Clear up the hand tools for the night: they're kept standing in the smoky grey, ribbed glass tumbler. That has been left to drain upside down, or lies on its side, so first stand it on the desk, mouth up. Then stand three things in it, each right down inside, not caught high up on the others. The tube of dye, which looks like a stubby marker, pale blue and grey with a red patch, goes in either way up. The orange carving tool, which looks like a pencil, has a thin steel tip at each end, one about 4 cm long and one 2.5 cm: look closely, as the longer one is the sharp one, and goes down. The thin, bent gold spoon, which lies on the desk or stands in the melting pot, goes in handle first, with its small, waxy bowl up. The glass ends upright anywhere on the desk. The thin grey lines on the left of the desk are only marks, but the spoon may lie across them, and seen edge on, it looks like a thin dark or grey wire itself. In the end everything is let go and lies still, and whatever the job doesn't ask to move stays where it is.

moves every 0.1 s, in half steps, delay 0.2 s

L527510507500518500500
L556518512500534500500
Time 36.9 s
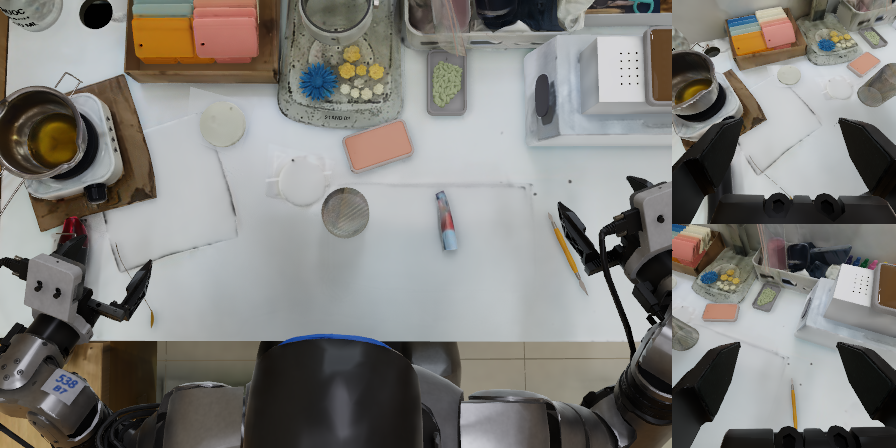C587 R565671268470558575594505534082e569665203 L427673255531559575593498464082e429672193

L593530522502558501500
L617538525502572501500
L634544528502582501500e486496529
L639546526502584501500e477490545
L641546525501586498500
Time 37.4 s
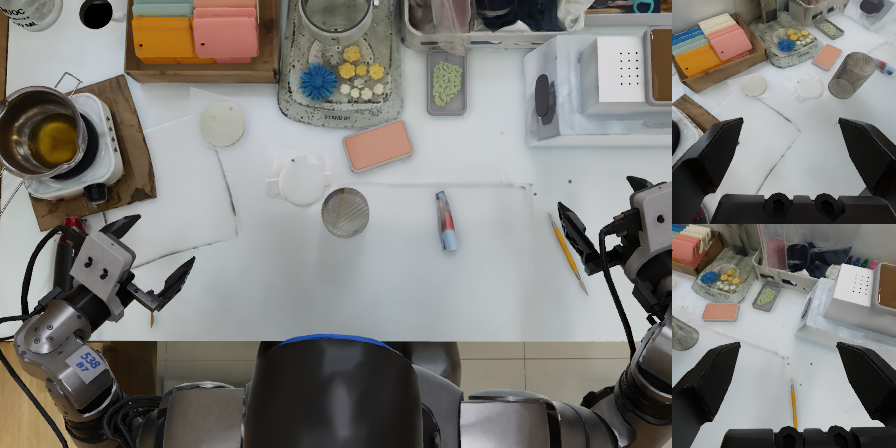C587 R565671268470558575594505534082e569665203 L444678259554558560576497435082e429674197

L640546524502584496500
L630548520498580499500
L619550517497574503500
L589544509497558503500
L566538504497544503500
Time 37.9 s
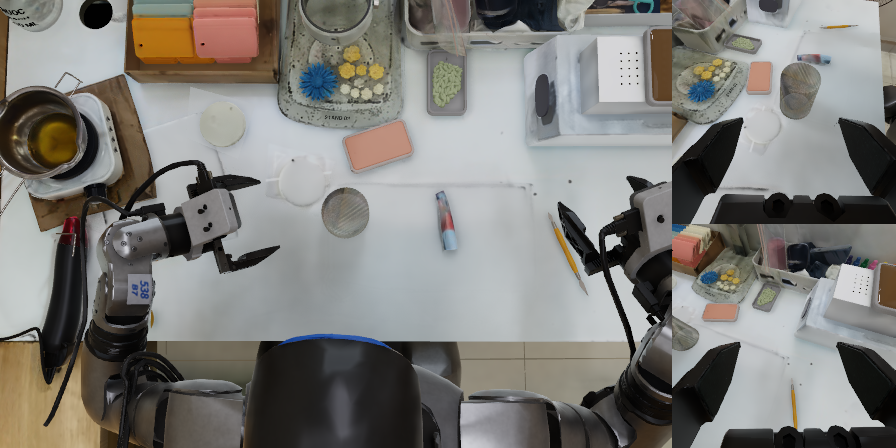C587 R565671268470558575594505534082e569665203 L474686266581556519523499403082e427674213

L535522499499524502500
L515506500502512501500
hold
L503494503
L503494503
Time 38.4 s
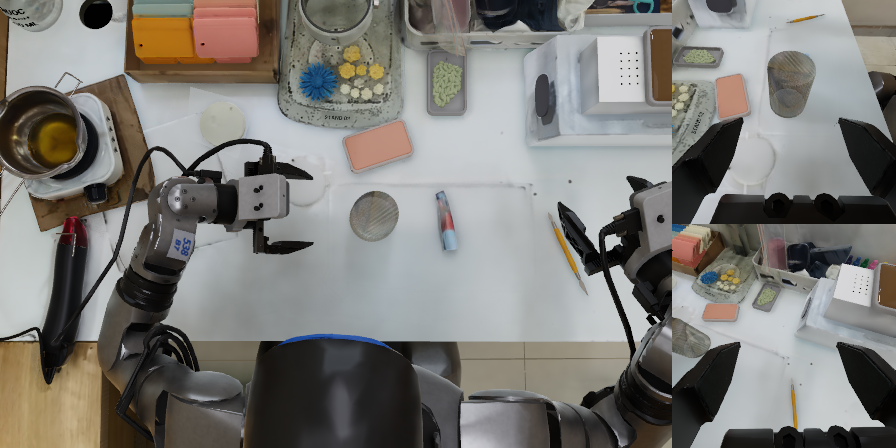C587 R565671268470558575594505534082e569665203 L485693266582557498499497400082e430675225

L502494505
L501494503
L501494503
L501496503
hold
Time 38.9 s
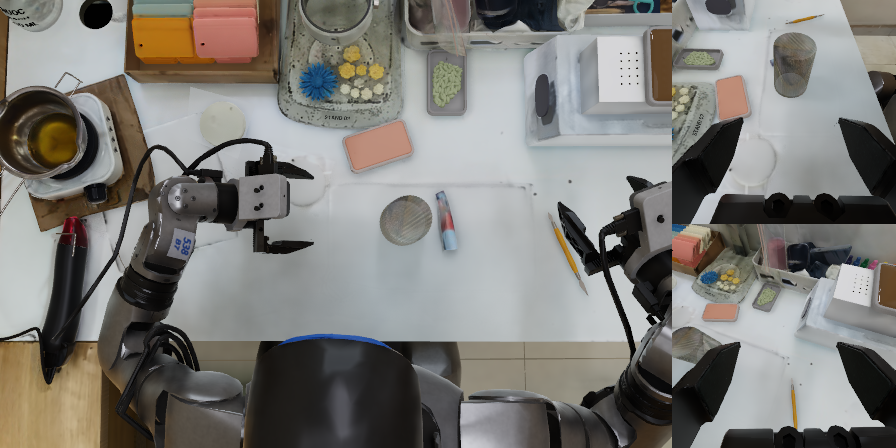C587 R565671268470558575594505534082e569665203 L485692266582557497498498400082e431675225

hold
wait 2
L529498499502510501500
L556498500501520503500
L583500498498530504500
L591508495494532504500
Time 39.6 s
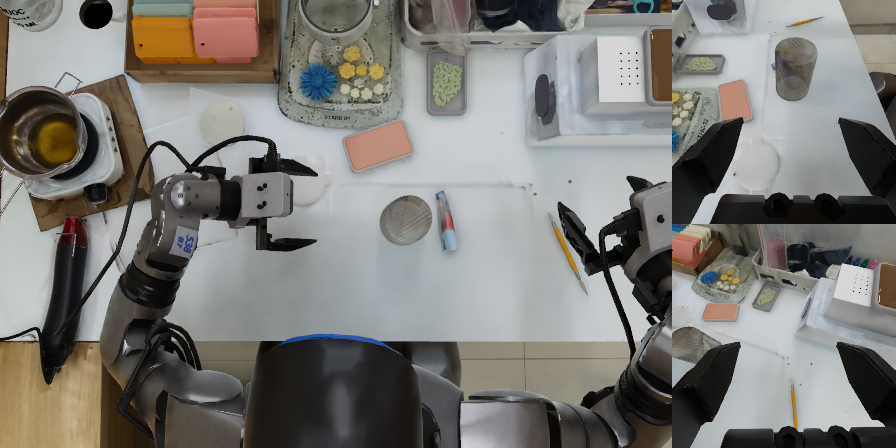C587 R565671268470558575594505534082e569665203 L488691267582557496495501400082e432675228

L577512493494528504500
L557514494495522507500
L528512496496512505500e513488525
L512510498498506504500e501490513
L502506496
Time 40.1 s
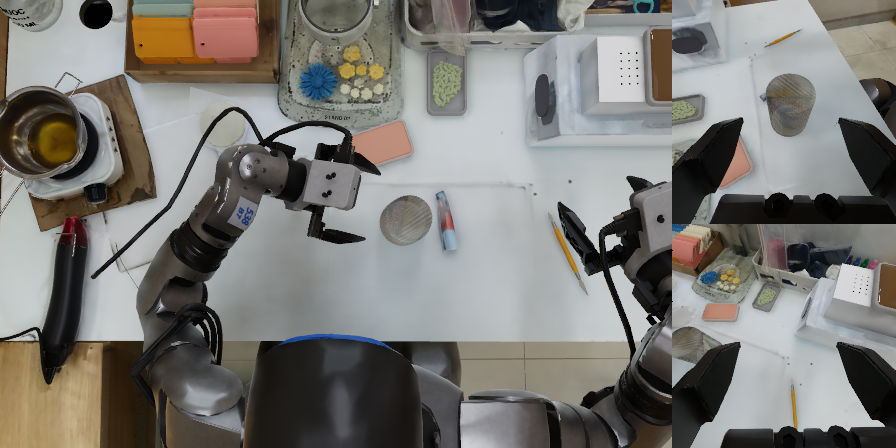C587 R565671268470558575594505534082e569665203 L505690267579558479474500403082e442674240

L503502497
hold
hold
hold
hold
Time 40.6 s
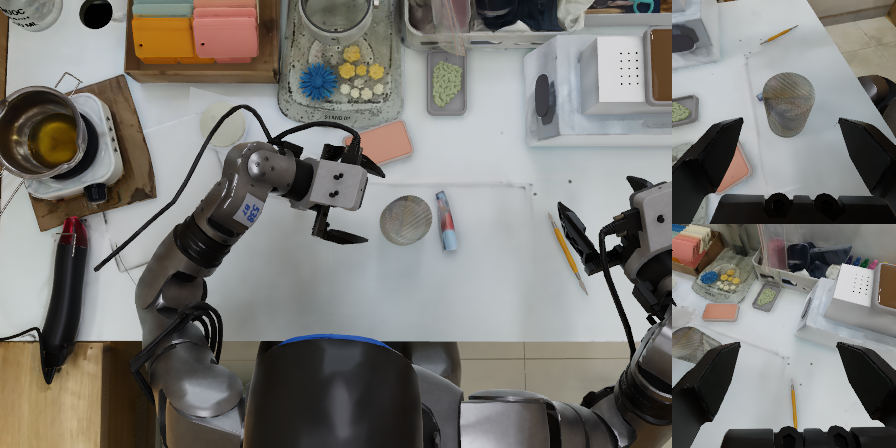C587 R565671268470558575594505534082e569665203 L505691266578559477472499404082e442673241

hold
L515514495498500499500
L531528493
L545544491
L548556488497500501500
L547558485
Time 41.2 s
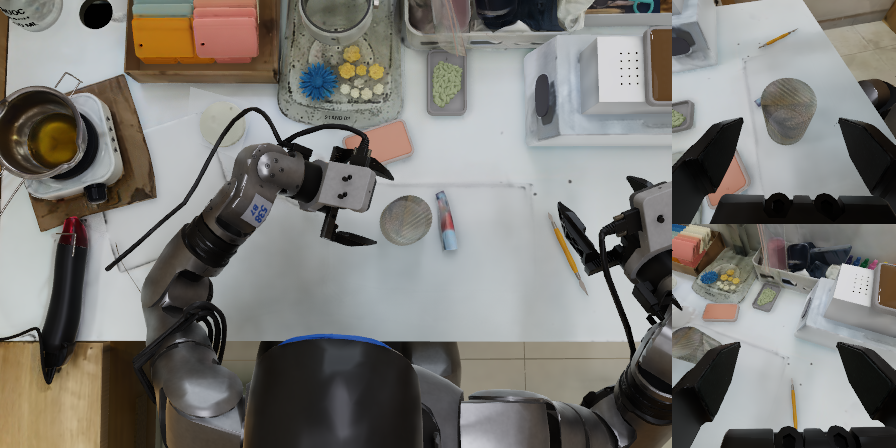C587 R565671268470558575594505534082e569665203 L508692266579557476472498404082e444674241

L545556486
L533544488
L524534490
L511520494502500501460
L507512494502500501460
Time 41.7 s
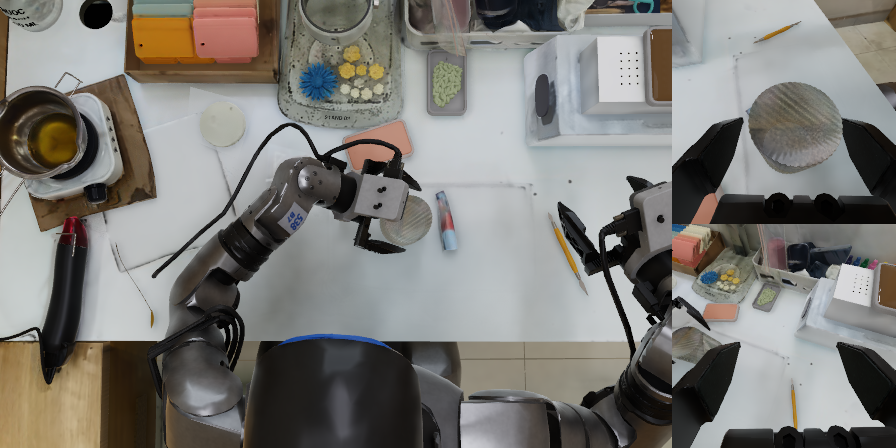C587 R565671268470558575594505534082e569665203 L518703263579557475472497404082e451678240

L504506495502500501460
L503504497500500500460
L502506496500500500460
L502506496500500500460
L501484498508500501490
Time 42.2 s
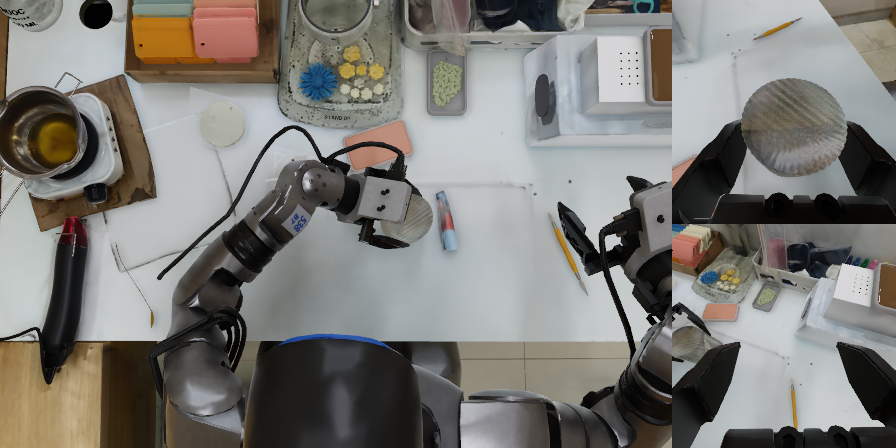C587 R565671268470558575594505534082e569665203 L519705263579557476472498404065e452679239

L498464499515500500490
L498450499537504494490
Re504492491 L499444502556506486490
Re504490491 L500452504574508483490
L500458504586508482490
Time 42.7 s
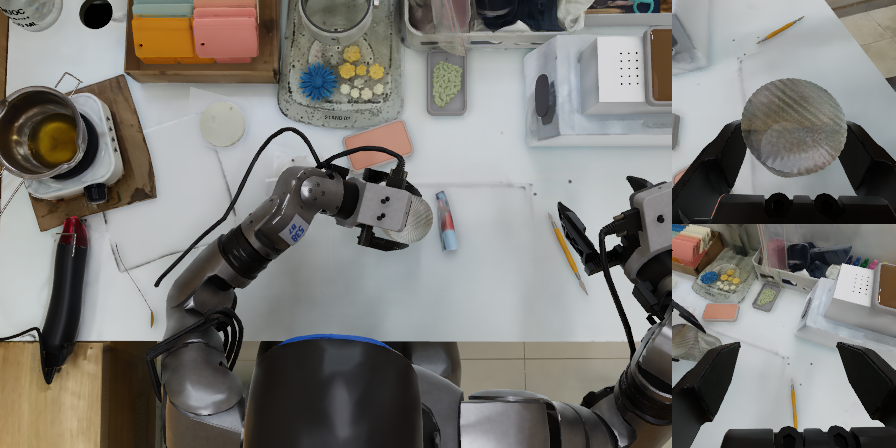C587 R565672268470559575594505533082e569665203 L519701263579560484473510404065e449679238

R501494503 L500462504590510481490
L503460503590512481490
R482502501494492510500 L503460503590512481490
R460504503486482522500 L504460502590512481490
R433512504474470537500 L503462499592510482490
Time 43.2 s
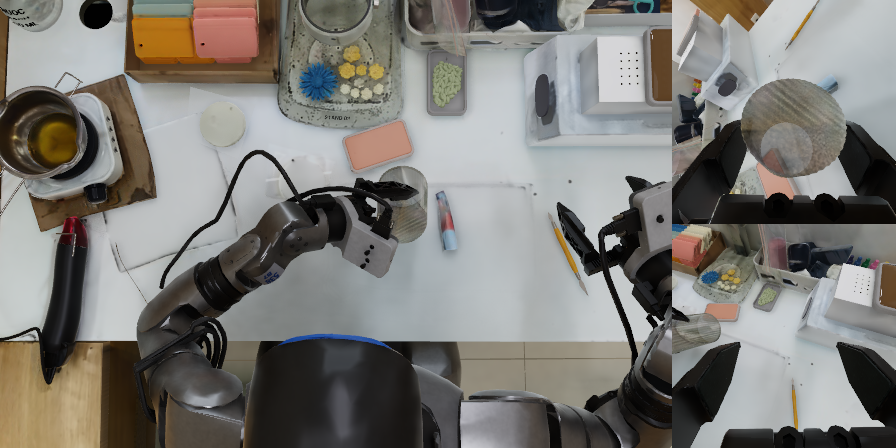C587 R565671268469558575594505534082e570664203 L517696265584552516473565429065e441680231

R414518503468462545500 L502462496592510482490e485504468
R403520503463456552500 L499464497589510483490
R400520501460454555500e508480553 L498466499589510483490
R400520501458454554500e503480555 L493468506591508486490
R399518499460454555500 L493472501589508485490
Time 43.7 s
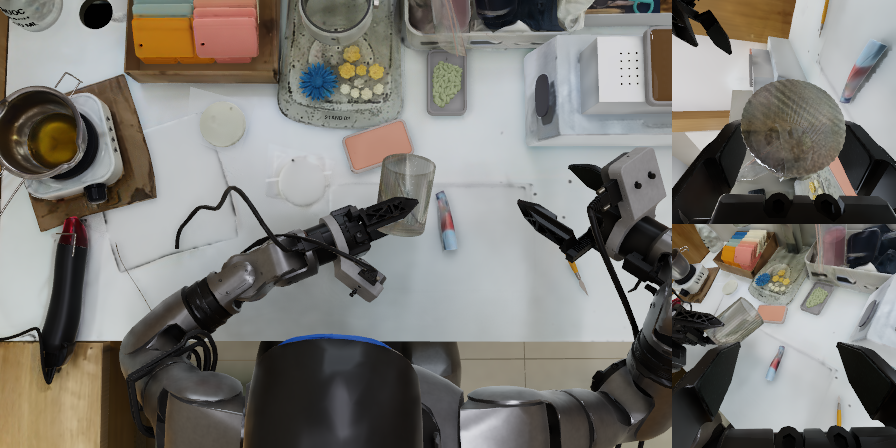C587 R552672270441557558580533550082e571661211 L516691265590526535480596480065e436680224

R405516499463456552500 L493476497583506487490
R414516499465458548500 L492478499580504486490
R432516497471468538500 L496480500564504488490
R451514499478478527500 L496484500547502492490
R475508498487488514500 L497488501526500496490
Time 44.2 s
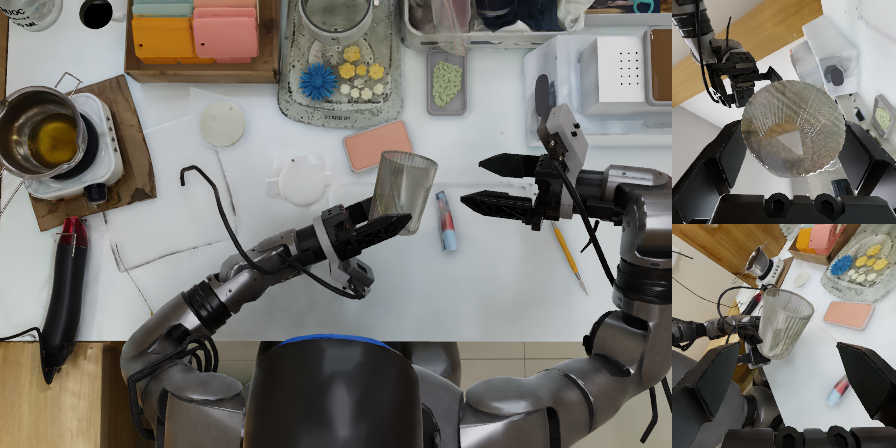C587 R529674272407534516537574556082e570659225 L515686265593490535492588548065e437680222

R487502499495494507500e501492507 L499488502513500495490
R494500498e504492500 L499490502504500495490
R494494500 L501490503
R495494502 L501490503
R496494500 L499490502
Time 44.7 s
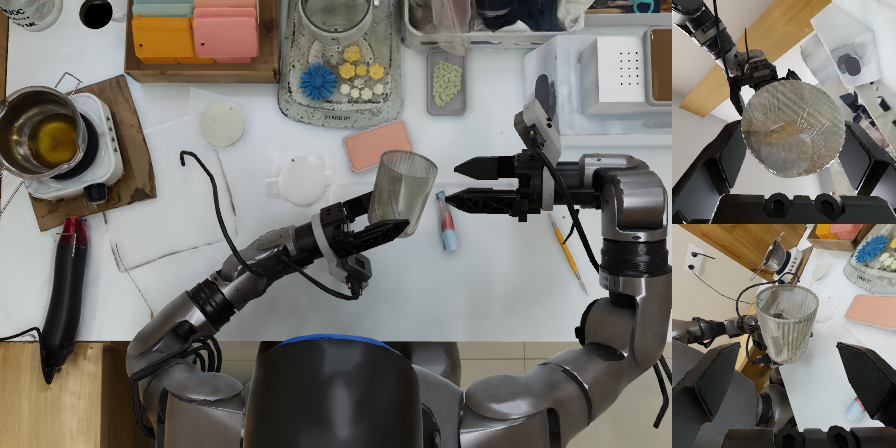C587 R525676271404528507527581552082e568659229 L514685265593483532494580560065e438681223

R496496500 L499492502
R498498499 L500492500
R498498499 L500494500
L500496500
hold
